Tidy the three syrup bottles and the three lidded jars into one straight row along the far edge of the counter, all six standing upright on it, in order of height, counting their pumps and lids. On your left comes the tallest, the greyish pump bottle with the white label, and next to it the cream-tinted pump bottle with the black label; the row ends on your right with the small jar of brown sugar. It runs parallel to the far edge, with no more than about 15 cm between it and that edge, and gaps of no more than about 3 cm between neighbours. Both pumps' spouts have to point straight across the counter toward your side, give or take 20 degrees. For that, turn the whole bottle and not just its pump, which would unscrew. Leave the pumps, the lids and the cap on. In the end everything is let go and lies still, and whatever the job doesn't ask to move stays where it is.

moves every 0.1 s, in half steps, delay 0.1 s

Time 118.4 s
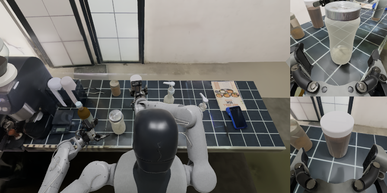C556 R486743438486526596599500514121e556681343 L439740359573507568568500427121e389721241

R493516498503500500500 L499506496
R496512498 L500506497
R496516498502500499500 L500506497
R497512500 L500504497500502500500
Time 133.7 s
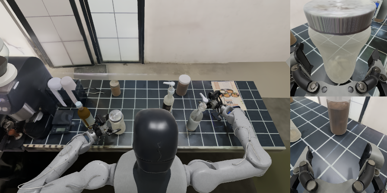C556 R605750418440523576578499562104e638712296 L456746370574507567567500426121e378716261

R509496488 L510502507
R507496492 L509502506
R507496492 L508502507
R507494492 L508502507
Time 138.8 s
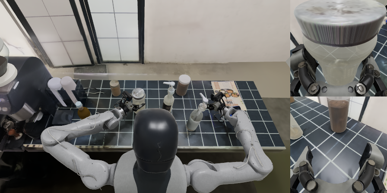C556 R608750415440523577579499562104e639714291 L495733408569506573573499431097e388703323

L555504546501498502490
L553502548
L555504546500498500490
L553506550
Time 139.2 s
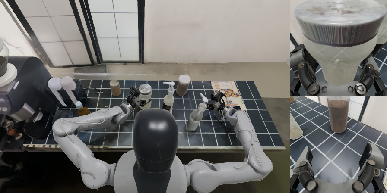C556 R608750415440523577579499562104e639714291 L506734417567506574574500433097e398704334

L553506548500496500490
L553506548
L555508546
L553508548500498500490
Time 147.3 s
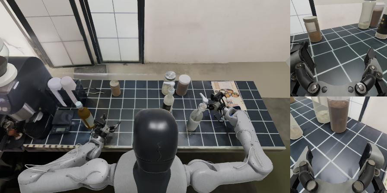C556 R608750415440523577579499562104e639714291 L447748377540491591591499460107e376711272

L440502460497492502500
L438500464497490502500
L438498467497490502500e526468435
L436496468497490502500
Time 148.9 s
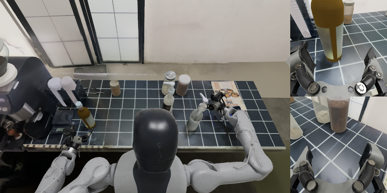C556 R608750415440523577579499562104e639714291 L403745360518509598598499482107e396693235

L480498497
L483498498498496501500
L484498499
L486498498496498501500
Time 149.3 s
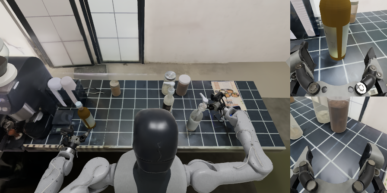C556 R608750415440523577579499562104e639714291 L400745359515511598599500485107e397692234

L486498498
L484496499498496501500
L489500498
L494500499
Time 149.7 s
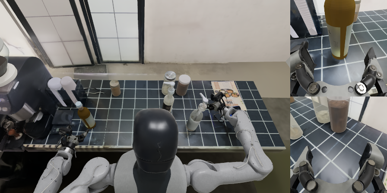C556 R608750415440523577579499562104e639714291 L398744359514513598599500486107e398691234

hold
hold
hold
L503502520498500501513
L510502543498500501513
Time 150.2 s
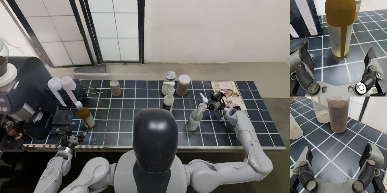C556 R608750415440523577579499562104e639714291 L397745360513513598599500487110e397691235

L519500556502502499509
L518500557
L511498534
L510498530
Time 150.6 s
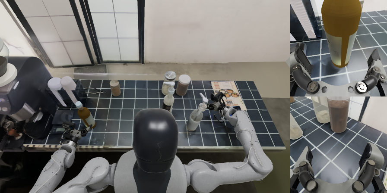C556 R608750415440523577579499562104e639714291 L400745369513513598599500487120e390695241

L506500535
L511498534
L506498521
L503498518
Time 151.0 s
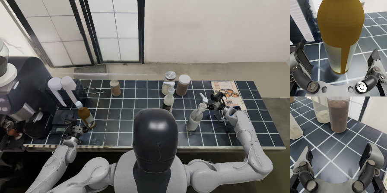C556 R608750415440523577579499562104e639714291 L401746375513513598599500486120e387698245

L503498520
L504498519
L504498515
L502498513
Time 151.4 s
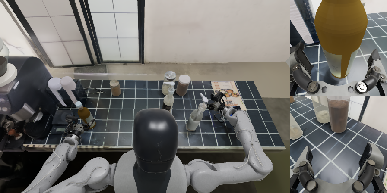C556 R608750415440523577579499562104e639714291 L402746378514513598599500486120e385699248

L504498512
L504498512
L502500513
L503498510
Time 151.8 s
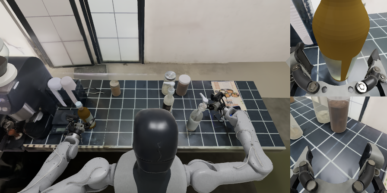C556 R608750415440523577579499562104e639714291 L402746381514513598599500486120e384700250

L502498506
hold
hold
hold
L501498502500500500460
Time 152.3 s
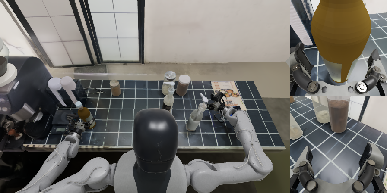C556 R608750415440523577579499562104e639714291 L402746381514513598599500486120e383700251

L500498500500500500460
L500498500500500500460
L500500500500500500475
L498500501501498502486
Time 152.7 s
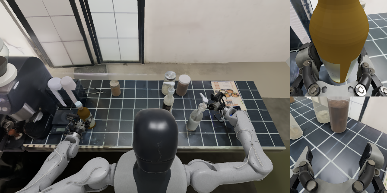C556 R608750415440523577579499562104e639714291 L403746382514513598599500486078e383700251

L497500500501498502486
L502500499500500500486
L502488499
L502476499
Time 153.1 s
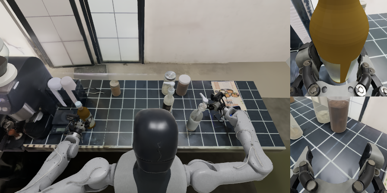C556 R608750415440523577579499562104e639714291 L402746382513513598599500487078e383700251

L501458502
L502442503
L503446508508502501490
L503462508508502501490
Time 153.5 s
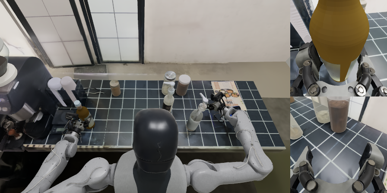C556 R608750415440523577579499562104e639714291 L402742381513517598599499487078e385699248

L504478505507500500490
L501476504508500501490
L502476506508500501490
L504478505507500500490
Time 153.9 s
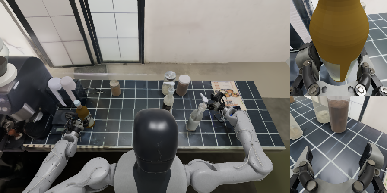C556 R608750415440523577579499562104e639714291 L402741381513516598599500487078e385699247

L504482505
L502488503
L501492502
L500496500
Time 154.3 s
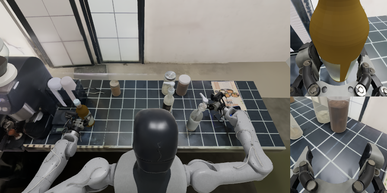C556 R608750415440523577579499562104e639714291 L402739381513514598599500487078e385700248

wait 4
L522502513
L546504528500498500490
L568506534
L571506534500502500490
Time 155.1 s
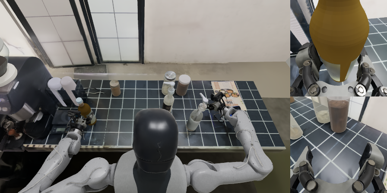C556 R608750415440523577579499562104e639714291 L407739385511513599599500489078e383701252

L566506535500498500490
L568506534
L572508533
L568506534498502501490
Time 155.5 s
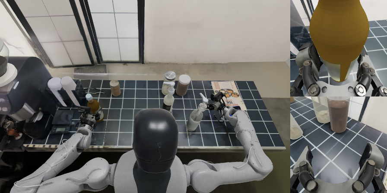C556 R608750415440523577579499562104e639714291 L419739393509513599600500491078e378705264

L568506534
L571502534
L569498536
L565496536
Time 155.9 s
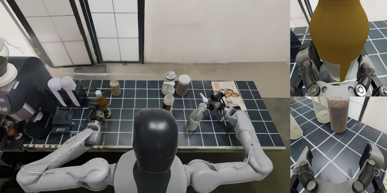C556 R608750415440523577579499562104e639714291 L432741400508514599600500492078e375709280

L565494536
L566494538
L566494538
L566492538
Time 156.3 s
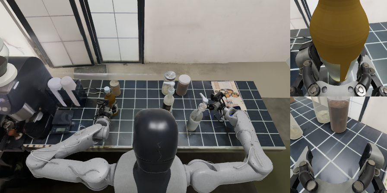C556 R608750415440523577579499562104e639714291 L444741407508515599600500492078e376713297

L565490536503506500490
L565488536503506500490
L562488539503506500490
L564486539503506500490
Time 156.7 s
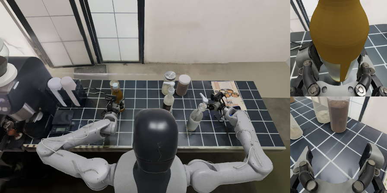C556 R608750415440523577579499562104e639714291 L456741414511515598599499489078e381715312

L563484538504506502490
L563484538504508502490
L562484539503508500490
L562482539503508500490
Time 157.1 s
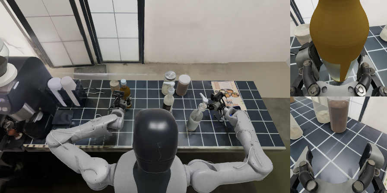C556 R608750415440523577579499562104e639714291 L469740422515515598599499485078e388717324

L563482540504510502490
L563482540504510502490
L560484540504510502490
L562484539504510502490
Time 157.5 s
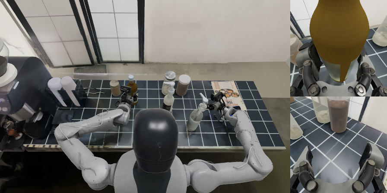C556 R608750415440523577579499562104e639714291 L481739429521515596598499478078e396717333

L560484540504510502490
L560484540503510500490
L560486540503510500490
L560488540504510502490
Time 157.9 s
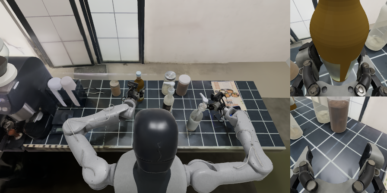C556 R608750415440523577579499562104e639714291 L493738437529515595596499471078e405717341

L560490540504510502490
L558492541504510502490
L557494540504510502490
L557496540504510502490
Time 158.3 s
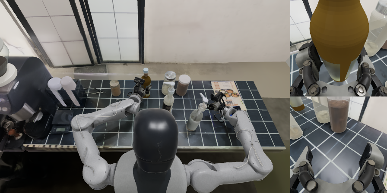C556 R608750415440523577579499562104e639714291 L506738445536515592593499464078e414717346

L557502540504508502490
L557506540503508500490
L534506525
L526508521502504503490
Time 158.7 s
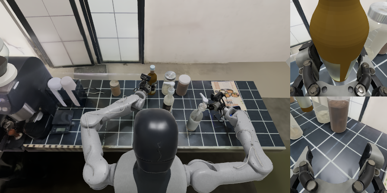C556 R608750415440523577579499562104e639714291 L517739452542514590591499458078e425718351

L528510524
L533514520502504503490
L524514509
L512514509501502502490
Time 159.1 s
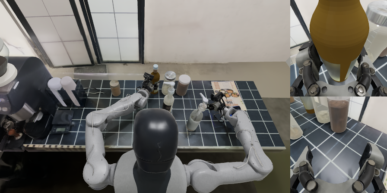C556 R608750415440523577579499562104e639714291 L522741456544514589589499455078e431719352

L507516510
L509518506
L510516503
L510512503502504503490
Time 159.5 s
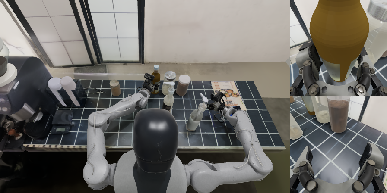C556 R608750415440523577579499562104e639714291 L524744457545514588589499455078e434721353

L508510504
L505510504
L507512502
L507512502
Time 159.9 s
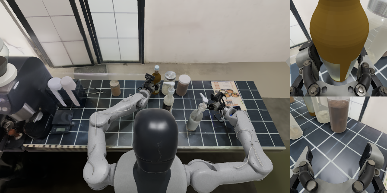C556 R608750415440523577579499562104e639714291 L525745458546513588589499454078e435722353

L506510501
L503510498
L503510498
L503510498
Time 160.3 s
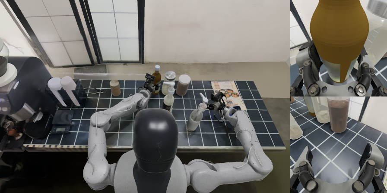C556 R608750415440523577579499562104e639714291 L525746458546513588589499454078e436722353

L503510498
L502510499
L500510497
L499510498
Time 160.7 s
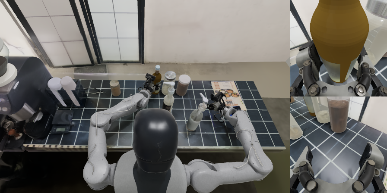C556 R608750415440523577579499562104e639714291 L526745458546512588589500454078e436722353

L499510498
L499508498
L499508498498500501514
L499508498498500501511
L499508498498500501508
L500506500
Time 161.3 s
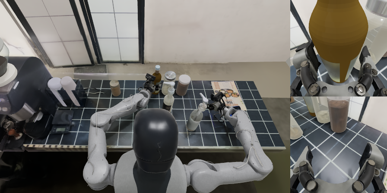C556 R608750415440523577579499562104e639714291 L526746458546513588589500454088e436722353

hold
hold
L488500474499504498500
L477500450499506498500
L473500438502514499500
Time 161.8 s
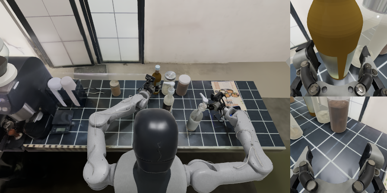C556 R608750415440523577579499562104e639714291 L524746455547513587588500452088e432722352

L483500430502524499500
L488504434502532499500
L493504438503536500500
L498506447503536500500
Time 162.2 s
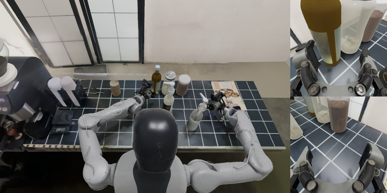C556 R608750415440523577579499562104e639714291 L522747440564512576576500435088e419721348

L501504452503536498500
L502504459503536498500
L502508463502534499500
L505508466502534499500
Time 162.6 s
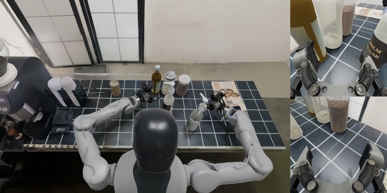C556 R608750415440523577579499562104e639714291 L524748429584510554554500416088e414720346

L506506465502536499500
L508504467502536499500
L508502467502534499500
L504502485502518499500
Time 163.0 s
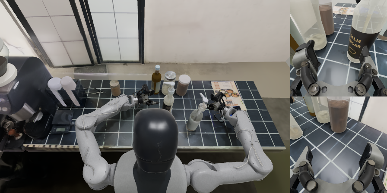C556 R608750415440523577579499562104e639714291 L526750420596508528528499404088e417721347

L503500488501516502500
L504498475500524503500
L503496480501522504500
L502496493501510502500
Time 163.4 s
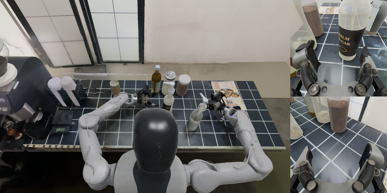C556 R608750415440523577579499562104e639714291 L527750415599509512512499401088e420720349

L501494494501508502500
L502496489500512503500
L501494492502510503500
L502496493502510503500
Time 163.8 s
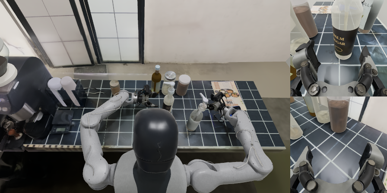C556 R608750415440523577579499562104e639714291 L528749413599511504504499400088e423720350

L501496492501510502500
L502494493501508502500
L500494493501508502500e518484507
L500494497e514484505
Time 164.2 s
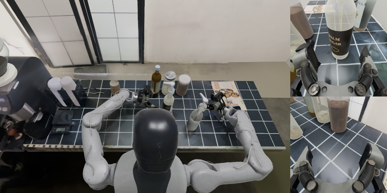C556 R608750415440523577579499562104e639714291 L528749410599512497497500400088e425719351

hold
hold
hold
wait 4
L526500498500500500533
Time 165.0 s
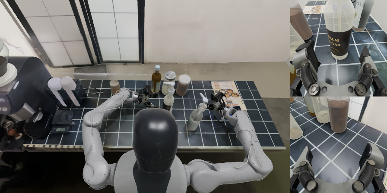C556 R608750415440523577579499562104e639714291 L528748410599513496496500400088e427717351

L555502496500500500533
L564500492500502500521
L552500493
L540500497
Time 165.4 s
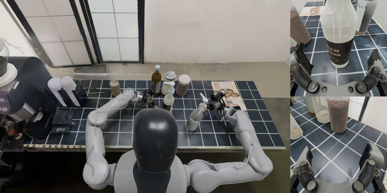C556 R608750415440523577579499562104e639714291 L538748409599513495495501400120e432718353

L522500499
L517500500
L520502500e520492503
L523502498e521490504
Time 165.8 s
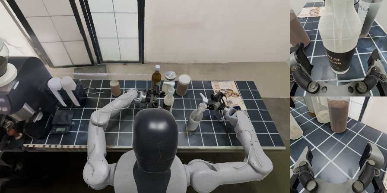C556 R608750415440523577579499562104e639714291 L543748409599513495495501400120e436718353

L516502498
L513498500
L513500500
L512500499
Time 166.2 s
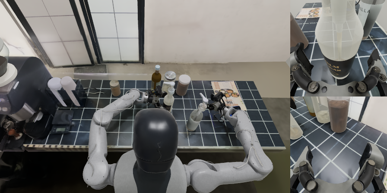C556 R608750415440523577579499562104e639714291 L546748409599513495495501400120e439717354

L510500500
L510500500
L507500500
hold
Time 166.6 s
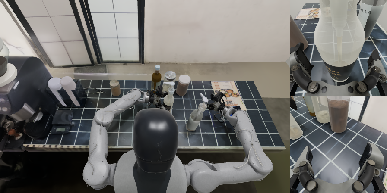C556 R608750415440523577579499562104e639714291 L548748408599513495495501400120e441717354

hold
hold
hold
L501500502497500500460
L500500500499500498460
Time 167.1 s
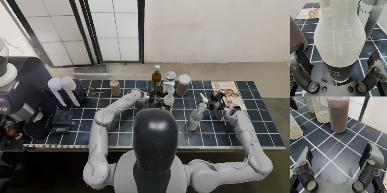C556 R608750415440523577579499562104e639714291 L549748409599513495495500400114e441717354

L500500500500500500460
L500500497500500500477
L500500500500500500489
L500500500500500500489
